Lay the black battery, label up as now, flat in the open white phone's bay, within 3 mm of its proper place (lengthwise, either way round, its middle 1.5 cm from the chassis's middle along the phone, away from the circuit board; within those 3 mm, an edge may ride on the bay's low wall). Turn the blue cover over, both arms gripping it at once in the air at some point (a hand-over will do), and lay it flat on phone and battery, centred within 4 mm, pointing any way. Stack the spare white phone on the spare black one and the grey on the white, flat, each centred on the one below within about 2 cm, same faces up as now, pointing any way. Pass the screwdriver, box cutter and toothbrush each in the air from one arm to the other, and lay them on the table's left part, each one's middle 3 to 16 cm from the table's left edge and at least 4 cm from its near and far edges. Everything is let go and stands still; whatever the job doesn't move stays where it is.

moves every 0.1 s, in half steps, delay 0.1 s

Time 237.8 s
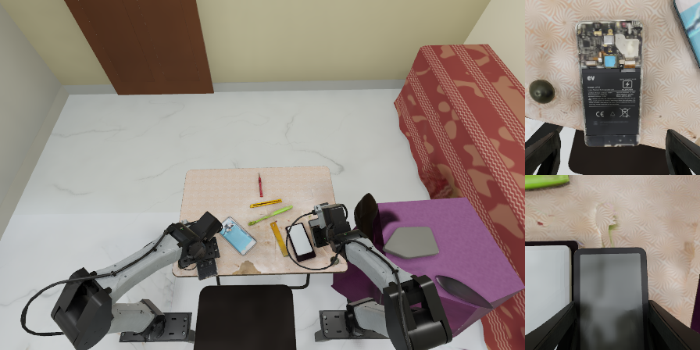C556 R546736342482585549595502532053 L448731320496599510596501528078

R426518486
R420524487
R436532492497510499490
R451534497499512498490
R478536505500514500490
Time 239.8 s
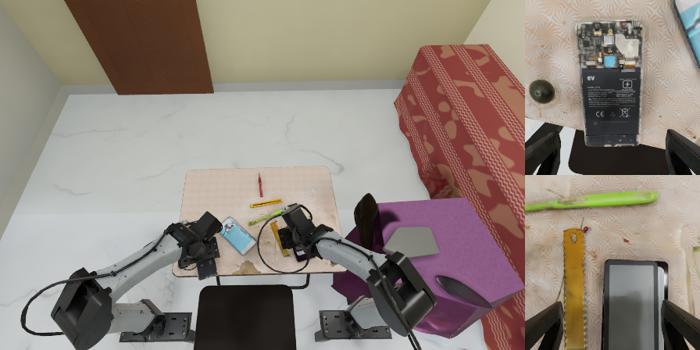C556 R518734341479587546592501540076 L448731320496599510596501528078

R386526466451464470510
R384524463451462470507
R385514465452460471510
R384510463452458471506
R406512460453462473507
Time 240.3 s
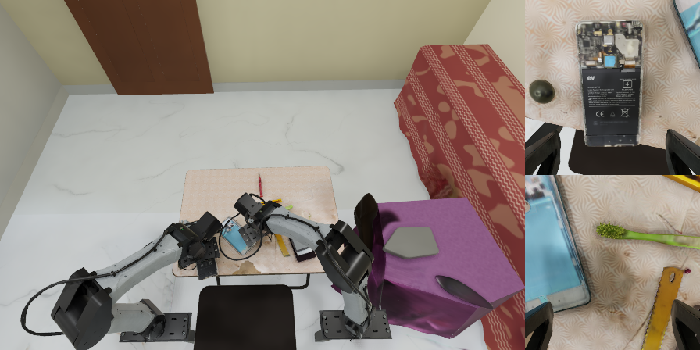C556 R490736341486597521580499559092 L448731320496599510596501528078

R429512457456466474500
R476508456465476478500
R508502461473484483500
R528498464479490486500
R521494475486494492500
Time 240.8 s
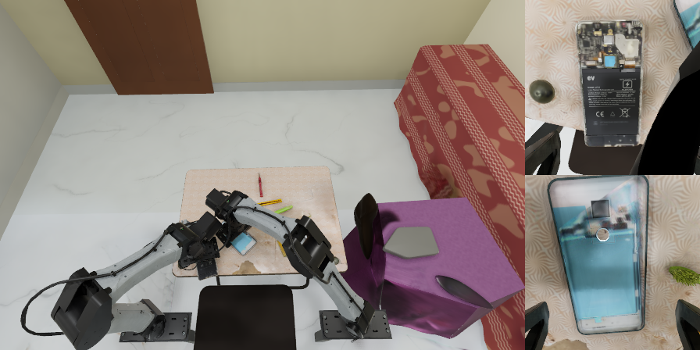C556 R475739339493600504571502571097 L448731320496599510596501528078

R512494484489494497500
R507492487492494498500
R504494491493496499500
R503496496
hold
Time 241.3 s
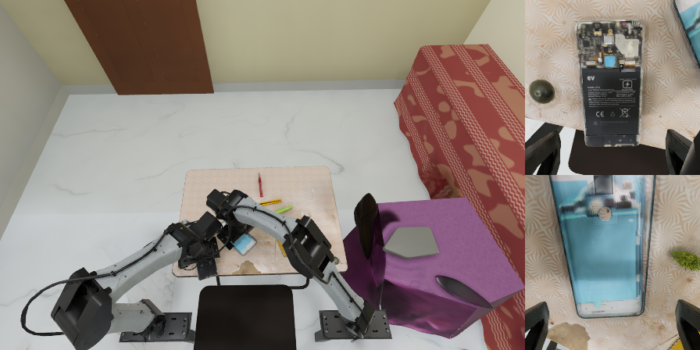C556 R477737336496600500569503572097 L448731320496599510596501528078

hold
hold
hold
hold
R500520500 L496494518509518495500
R499536498500498500500 L492488536517534493500
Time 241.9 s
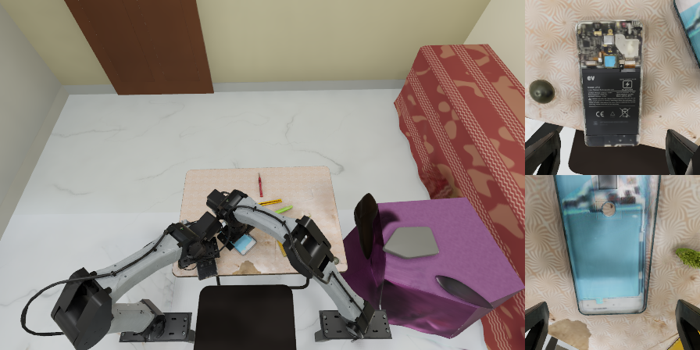C556 R477738335496600498568504573097 L448731320496599511596501527078

R501546497 L490480558528556489500
R503552496 L486476571534572486500
R502546499 L489476576537584484500
R498538501 L497474582540592485500
R496532502 L504474582542596484500
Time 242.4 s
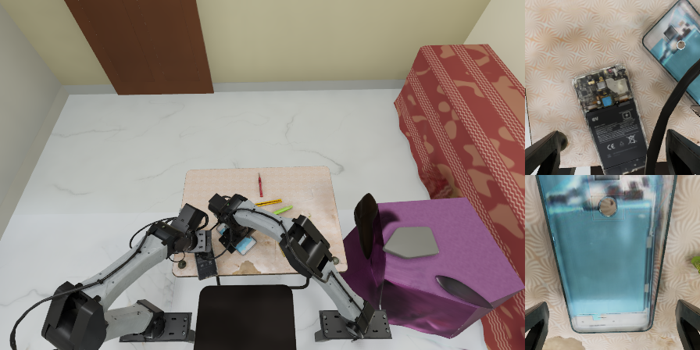C556 R478744335497600498568504573097 L444727331508597525600493497078

R498532501 L508470582545600482500
R500526500 L513468582547600481500
R502520499 L515468581547602481500
R502514499 L519460585549604480500
R504510498 L520448591554604478500
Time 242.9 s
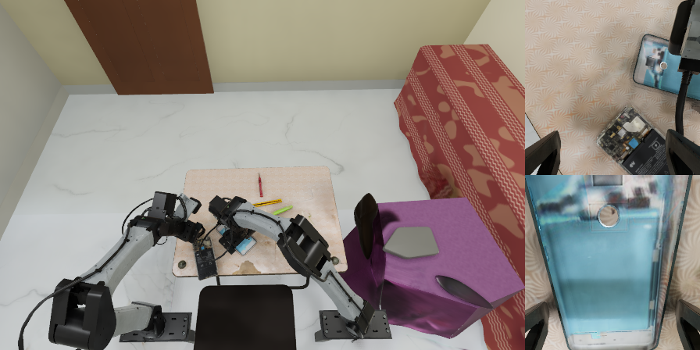C556 R477748336496600499568504573097 L440725345530589533585490448078

R504510495 L521446580553594476500
R504510495 L520452562548584479500
R505508497 L522464531535560481500
R505506497 L521472509524540485500
R507506496 L518480495513524486500
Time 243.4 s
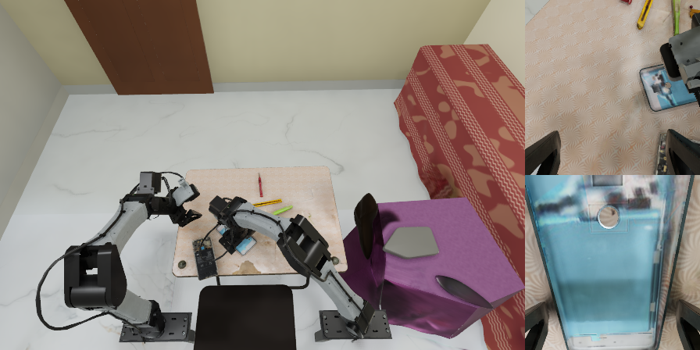C556 R477748336496600498568504573097 L440720359552579533553501415078

R507506496 L513484495508514489500
R507506496 L509484500506508490500
R507508496 L507486501506506490500
R507506496 L505486502504504491500
R507506496 L504490503503502494500
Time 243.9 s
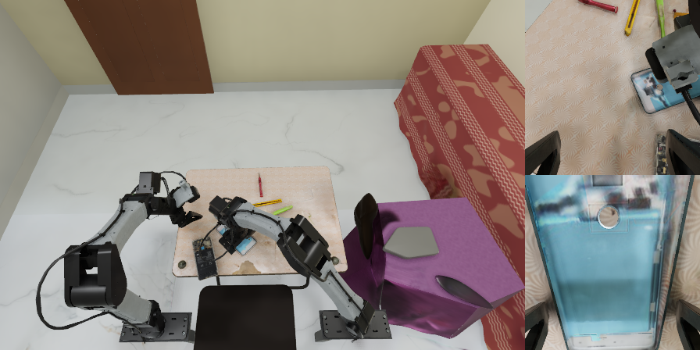C556 R477748336496600498568504573097 L441718358557576531546502411078

R507506496 L504492503
R507506496 L502496504
R507506496 L500498504
R507506496 L499498503
R507506496
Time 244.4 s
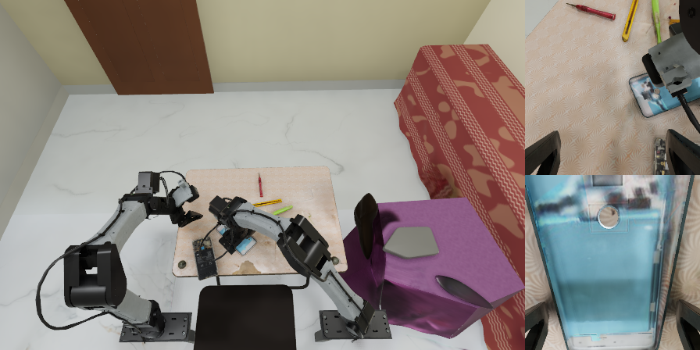C556 R477748336496600498568504573097 L442717358559574531545501411078

R507506496
R507506496
R507504496501500497466
R507502496501500497466
R507502496501500497481
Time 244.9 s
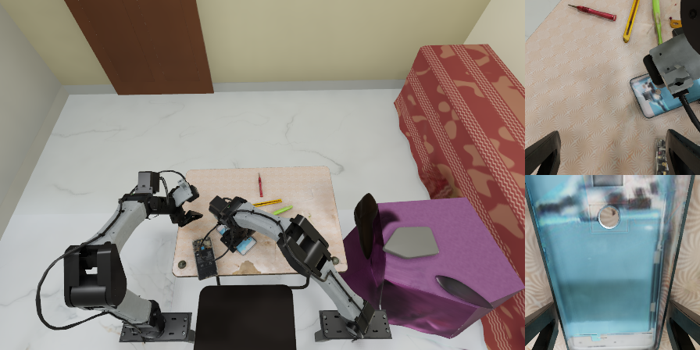C556 R477748336495600498568504573077 L442717358559574532545502411078

R506502494499500498491
R506470494498500501491
R509436495498502501491
R512396498490510524490
R515358499481518545490
R515344506477528570490 L517498498484498488500
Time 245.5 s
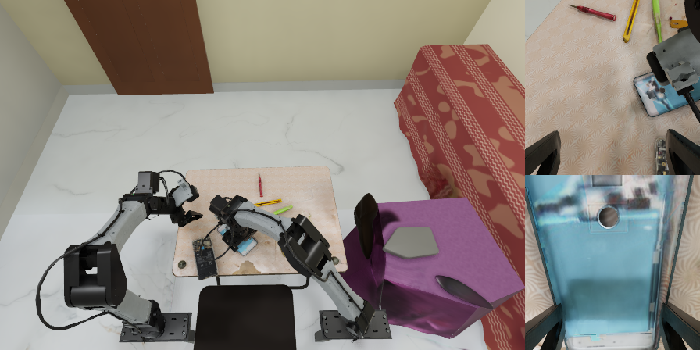C556 R479745334494600494569509572072 L442717358559574532545502411078

R512348509473532583490 L538494495467494477500
R504380503468534592490 L563488491447492461506
R491404500466532596490 L582492483428490448506
R483414502468532600490 L596492471417490440506
R477406508471532605490 L598490467413488436500
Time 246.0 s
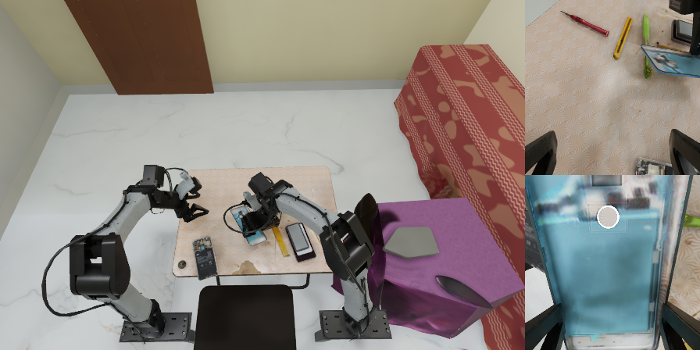C556 R488726336450585482572552546072 L449714360569569521548477416084

R477396512474534607490 L598484467412488434505
R478386519478534610490 L597478472412488434500
R481382524481532611490 L597474477412488434505
R488378527483532612490 L595470482414488433500
R489376529488528604490 L594472481414488433505
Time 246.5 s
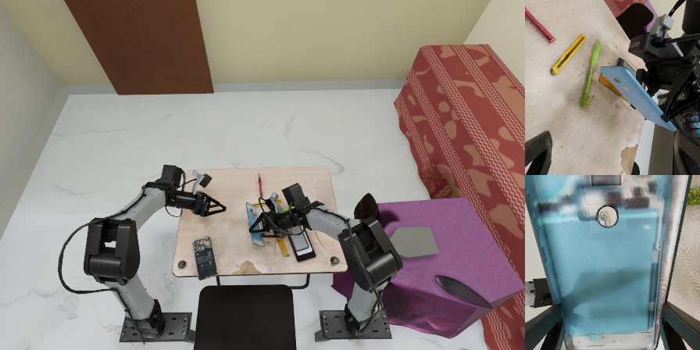C556 R490722336411544488543590510072 L466711356590544500537425445092

R496374527492526602490 L591476482414488433500
R501386518496520584490 L580470493424490439500
R505406509498512567490 L577460499433492441500
R512416500500508555490 L563464495446496452500
R510418497507504542490 L550470484458500461500
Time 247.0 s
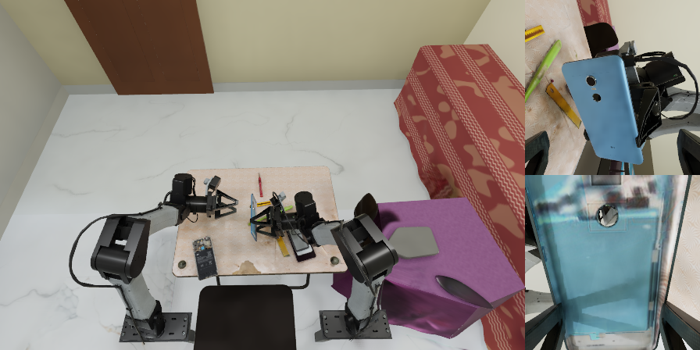C556 R489715340401512500512599497072 L478710356599517497516403482095

R504422498515500531490 L538470477469502469500
R499430503519498522490 L524470478480502477500
R499448503517498514490 L512474484492502486500
R499462503513498511490 L506484490500502491500
R499468503512500509490 L504498491
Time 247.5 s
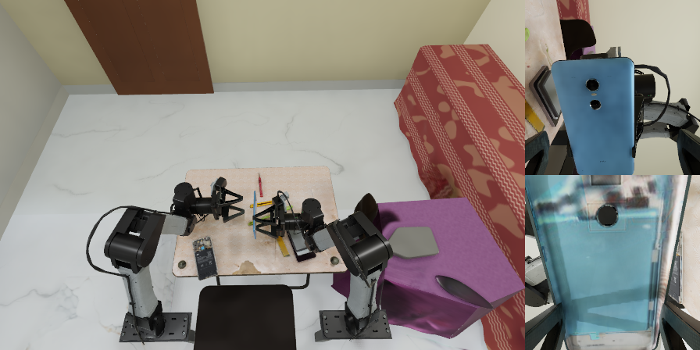C556 R490708340400499501499600497072 L483705356600502496502400497095

R499472503511500508490 L504508491
R499480503509500504490 L504514491
R499488503506500503490 L504518491
R499490503 L503512494
R499492503 L503506496
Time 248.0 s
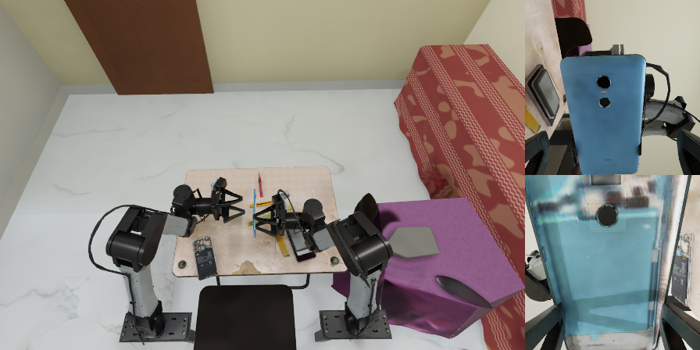C556 R490705340400496501496600501072 L483705355600500496500400497095

R499496503
hold
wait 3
L520500503502500508500
L540498503505502513500
L552494504507502512500
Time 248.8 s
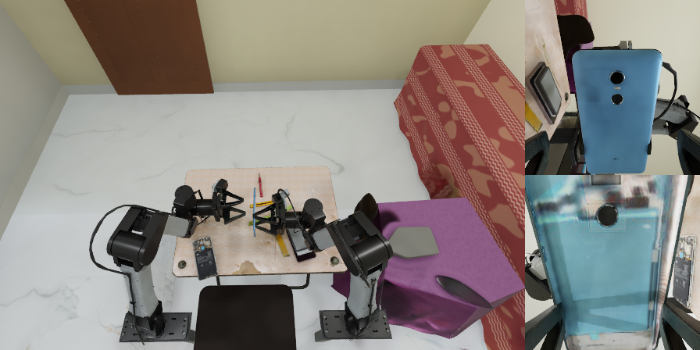C556 R490704340400495501495600502072 L484707353600502494502400499095

L550478509512500509500
L537474514512496505500
L529476516509496504500
L522474511510496501500
R494500494 L517472507509498500500
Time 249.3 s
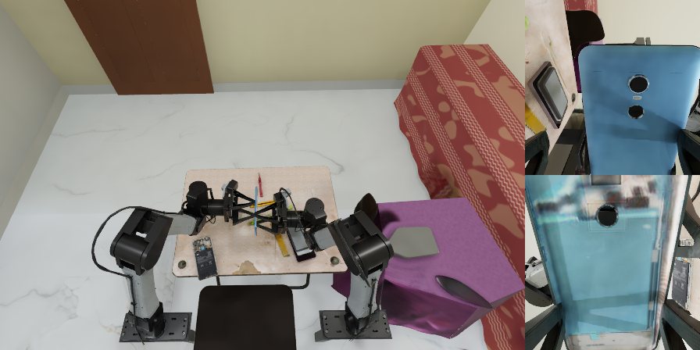C556 R491704341400495502495600502072 L492709354599508493508400498095

R493500492 L515472503508500498500
R493500492 L515472503508500498500
R493500492 L515472503508500498500
R493500492 L514472501508500498500
R493500492 L514472501508502498500
R493500492 L514472501508502498500
R493500492 L503472501508502498500
R493500492 L489472501508502498500
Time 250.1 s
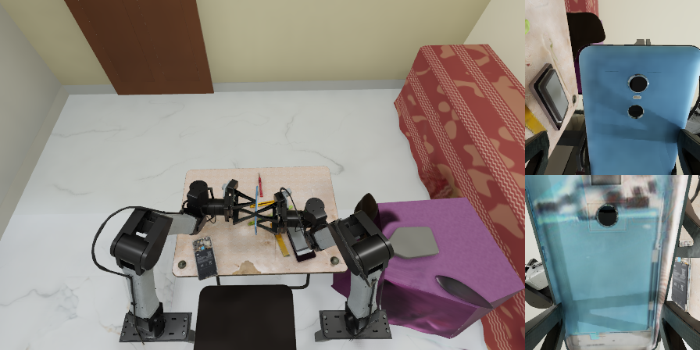C556 R491705342400495503495600502072 L492709354599508494508400498095

R493500492 L485470501508502498500
R495500491 L480470502508500498500
R496500493 L485472501508500498500
R500502496 L489474504508500498500
L492478502506500499500
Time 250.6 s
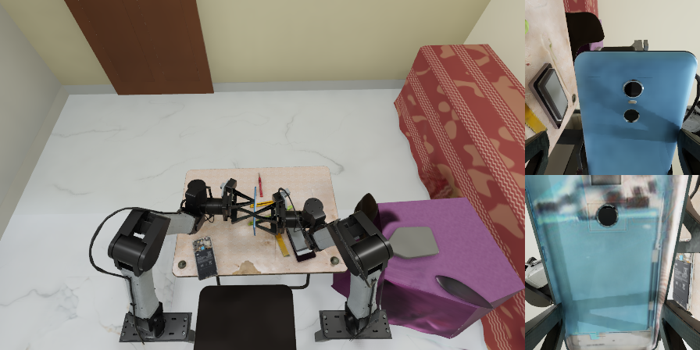C556 R490704341400495502495600502072 L491708354599508493508400497095

L492480502
L492478502
L492478502
L494480501505500497500
R504502503 L496484500
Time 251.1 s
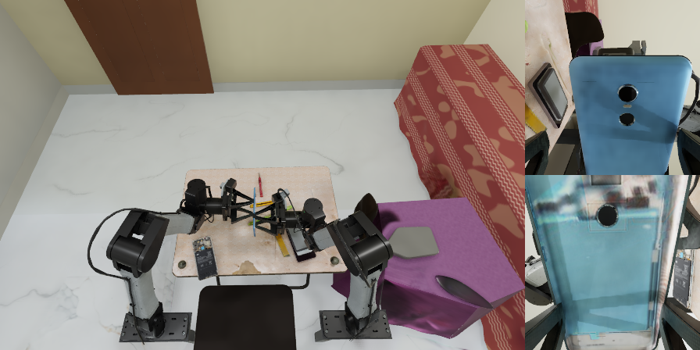C556 R490704340400495500495600502072 L491707354599508493508400496095

R505500509 L496492502
R506500511500506500490 L496498502
R505500509 L496498502
R504502507 L497498504
R503500505 L497500504
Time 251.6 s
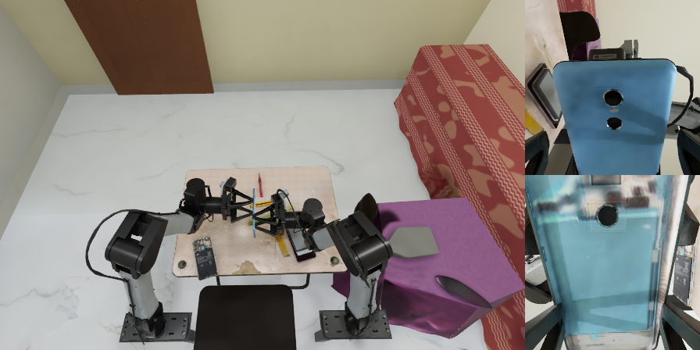C556 R489704339400495499495600502072 L491705354599508493507400494095

R503500505
R502500504
hold
hold
hold
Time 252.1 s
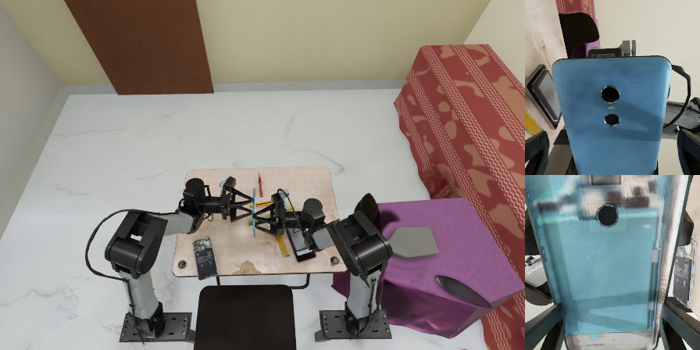C556 R490704340400495500495600502072 L490705354599507493507400494095

hold
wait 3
L500502500498498496500
L498504501496498493500
L498506501497498490500
L497516499492498490500
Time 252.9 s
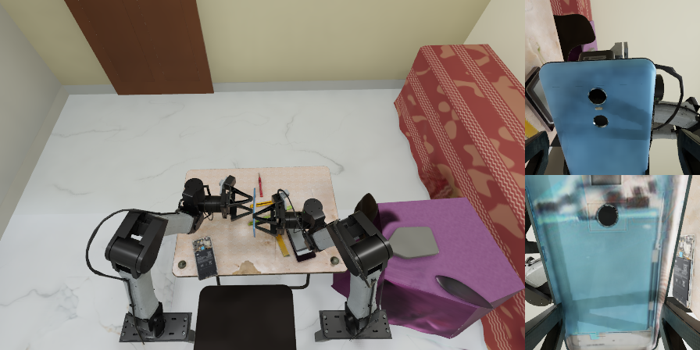C556 R490705340400496501496600501072 L490703354600505493504400493095

L498516496492498493500
L497512495494498497500
L498508496
L498512496
L498516496
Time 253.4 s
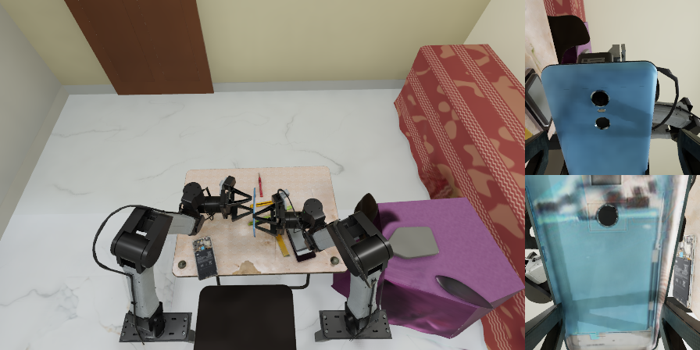C556 R490704340400495501495600502072 L490703355600501494500400495095

L498516496
L500512500
L501510502
L501506502
hold
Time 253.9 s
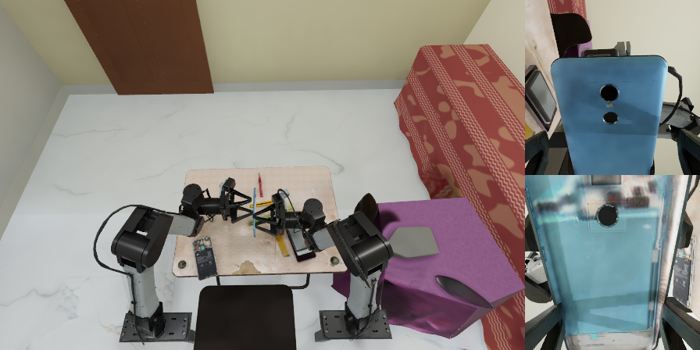C556 R490704340400495501495600502072 L490705354600501494501400496095

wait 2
L507502501
L514502501
L522502502
L527500504
L526496502
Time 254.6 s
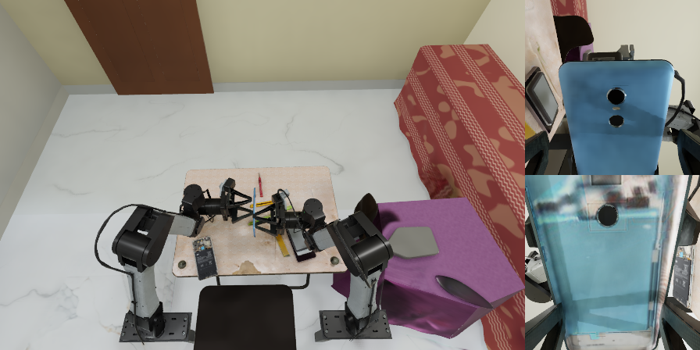C556 R490704340400495501495600502072 L490706354600501495501400498095

L520492503
L514488504
L510488506
L511488503
L511488503
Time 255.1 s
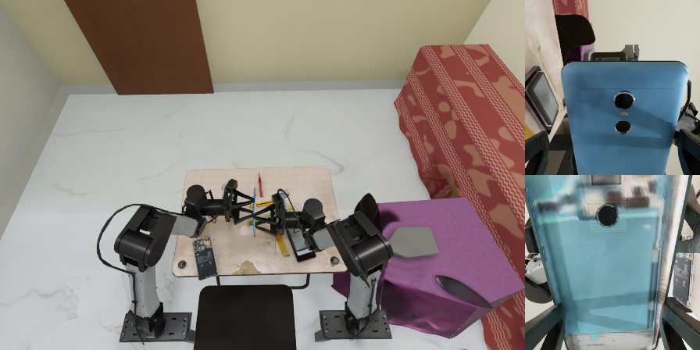C556 R490704340400495501495600502072 L492707354600502495502400498095

L510490501
L506494499
hold
hold
hold
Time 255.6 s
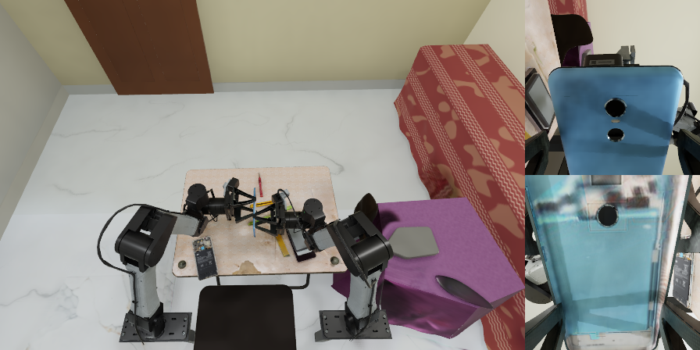C556 R490704340400495501495600502072 L493706355600501494501400497095

L500498500502500499466
L500498500502500499466
L500498500502500499482
L500500500500500500491
L500500500500500500491
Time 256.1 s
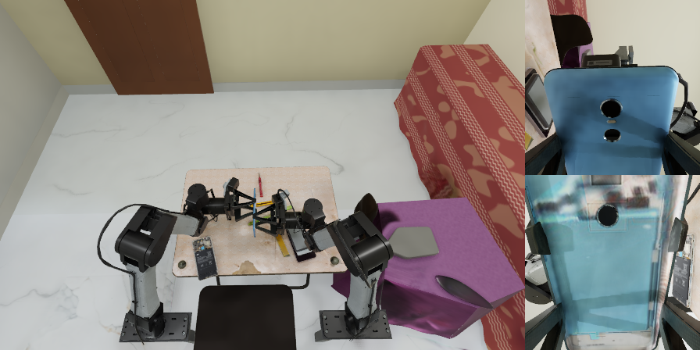C556 R490705340400496501496600501072 L493705355600501494501400497072

L500500500500500500491
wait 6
R500500500502500499527
R500498500502500499527
R500500500502500499519
hold
R501506502
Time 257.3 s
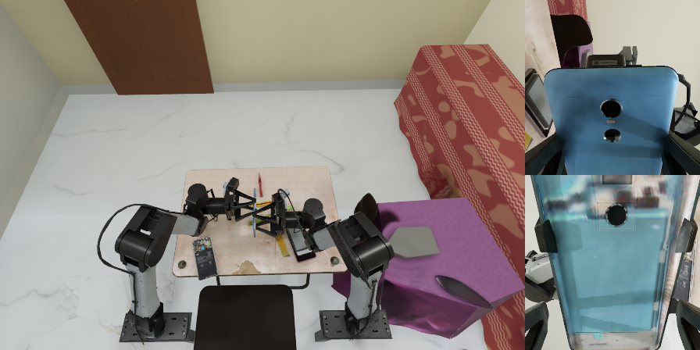C556 R490704340400495500495600503098 L493705355600501494501400497072

R501506502
R529506503
R557506503
R586508519510506492500 L474504494499500507490
R594508531525510487500 L447510486498498517490
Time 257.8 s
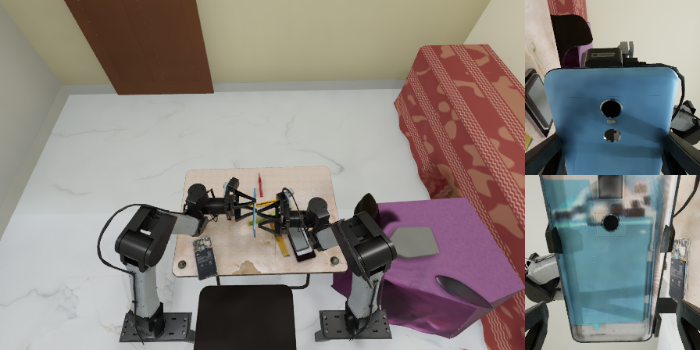C556 R495705342400496503496600503098 L493706355600502494501400497072

R578510551547516477500 L429520461493494542490
R557522567558520468500 L414524442491490562490
R546532575565520460500 L415538423486490578490
R544542576567520452500 L412570409477488595490
R555544563568518445500 L401586401470486608490
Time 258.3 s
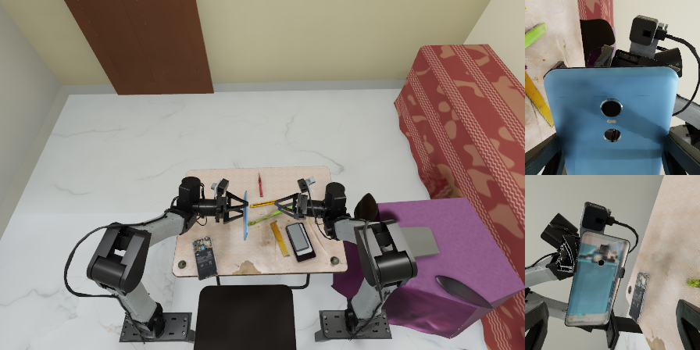C556 R509705354402507517513593535098 L485706351597523500523403497072

R563542557568514438500 L391586391469484615490
R568540538565504431500 L384580383470486617490
R572538523561494428500 L384578383470488612490
R576540502555484425500 L389584392471488605490
R578542485550476420500 L387586402471484602490
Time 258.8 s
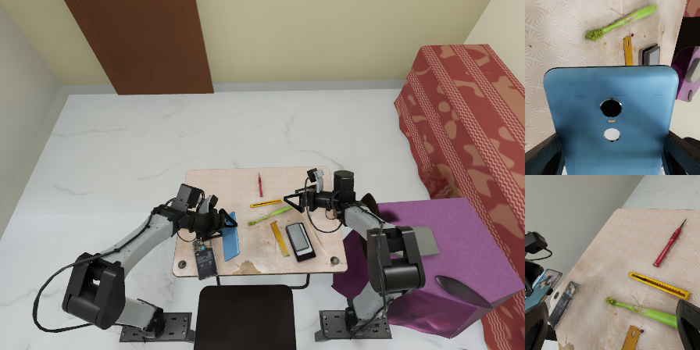C556 R521710365411531533545558567098 L470719336566575503574434513072

R579542469543468420500 L388582411477484597490
R580540459540462419500 L388578415480480593490
R571536455531462428500 L394574423483480582490
R564532454525464436500 L404568432485480572490
R539524463513474457500 L427546453488482550490
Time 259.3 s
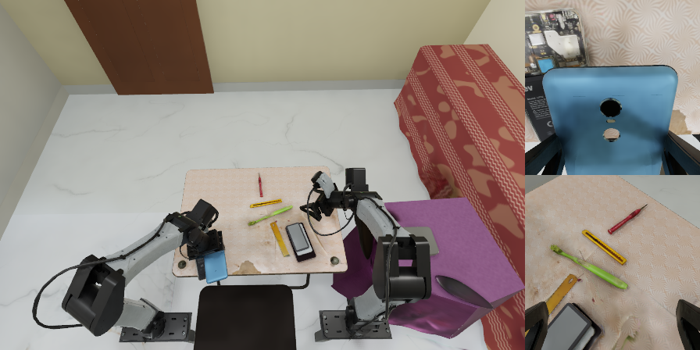C556 R537716362427560533548512587098 L456734323520598497596481520072

R521516475506482474500 L445530466489486534490
R508508485500490488500 L462514475493488520490
R504502491497496495500 L470510478492492514490
R501500493 L473510476491492512490
R500498496 L477510474490494510490
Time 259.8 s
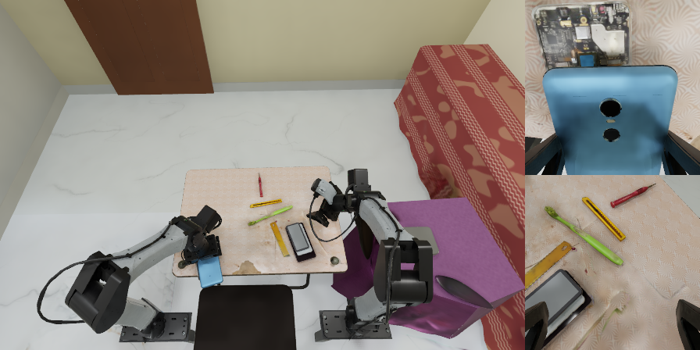C556 R541719359433568530540500591098 L451738321506600497597495525072

R498498496 L478508476491494509490
L485506481492496507490
L492502489
L498500496
hold
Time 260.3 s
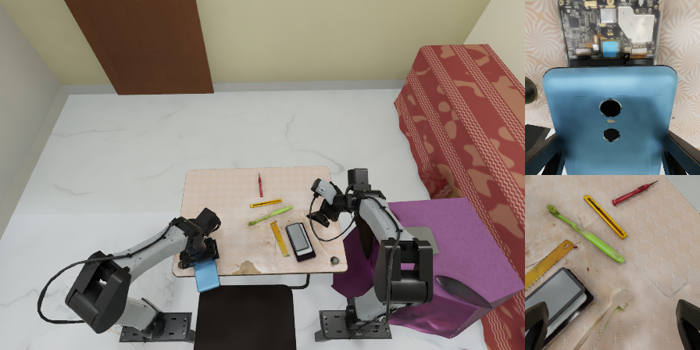C556 R541719358434569529540501591098 L448739318502600493596500528072

hold
hold
L496508518
L492514532
L492520548
L492518561505502497490
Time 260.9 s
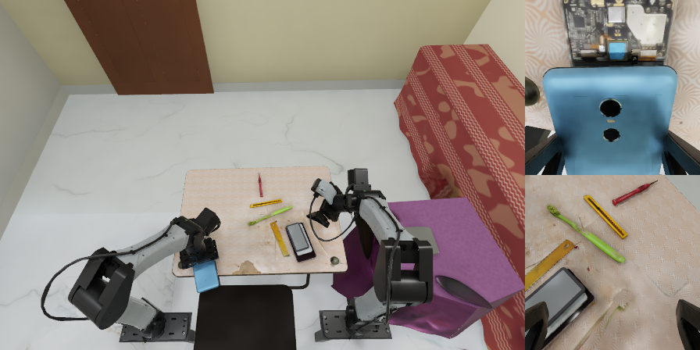C556 R541719358434569528541502591098 L447741318500599490596503529072

L497516570509504495490
L500514571511506494490
L503514555511506494490
L504514541511506494490
L507506530509506495490
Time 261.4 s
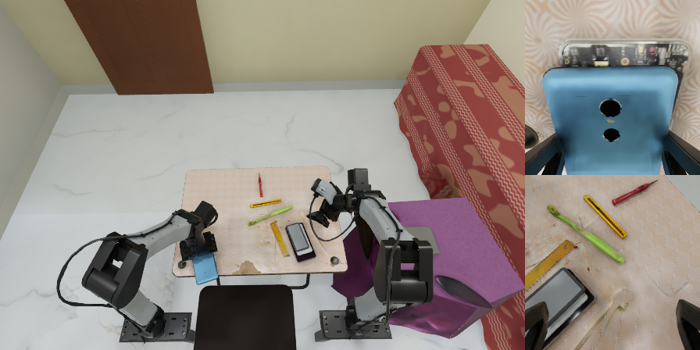C556 R541719358433569528541502591098 L445746326500599489596503529072

L504504525507504496490
L503502519505504497490
L503502519505502497490
L503502519505502497490
L503502519505502497490
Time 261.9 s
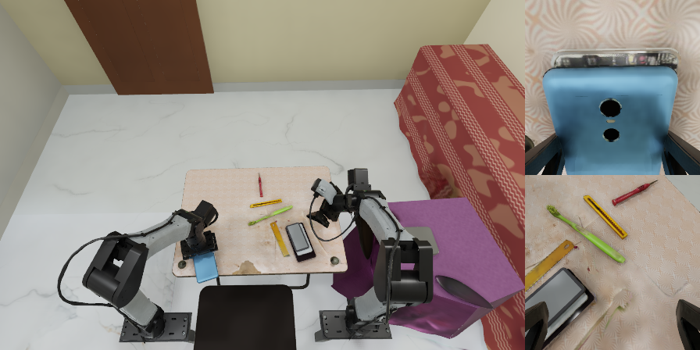C556 R541719358433569529541502591098 L445746327501600491596502528072

L502502517505502497490
L501502515
L501502511
L502502508
L501500506
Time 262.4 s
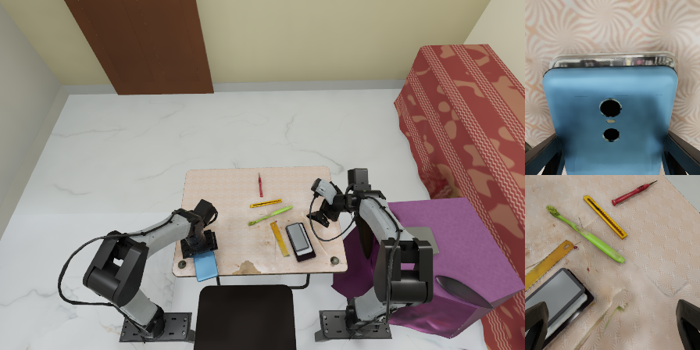C556 R541719358434569529541502591098 L445747328502600491596501527072

hold
L499496498
L500496496
L499496494
L499496494
L499496494
L499496494
L500496496
L500496496
L501496497
L501496497
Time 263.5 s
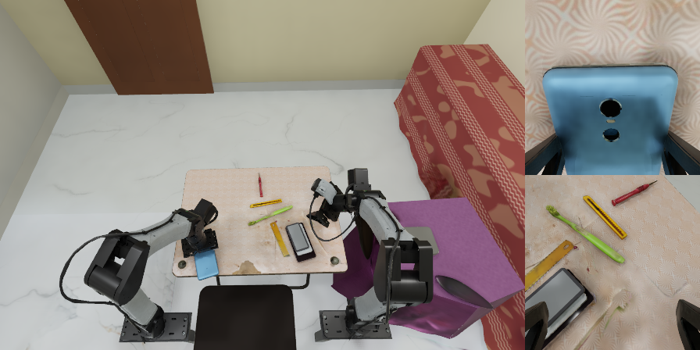C556 R541719358434569529541501591098 L445747329502600493596500527072

L501496497
hold
L503498501
L504498503
L504500503
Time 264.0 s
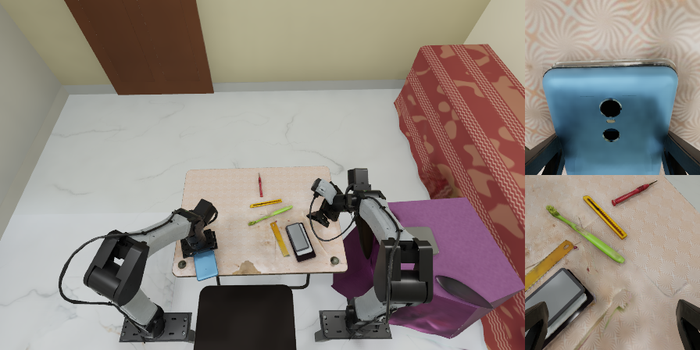C556 R541719358434569529541501591098 L445747329501600492596501527072

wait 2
L505500504
L503498505502498499490
L503498505
L503498505
L503498505
L503498505
L503498505
L503498505
L503498505
L502498504
